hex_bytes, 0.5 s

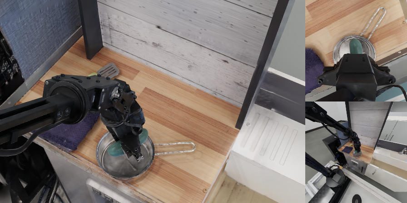R -43 548 300, 11 99 7, 55 0 -83, 24. Camera 612, 0 82 57, 100 0 0

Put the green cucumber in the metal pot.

79C822836800800800FFF
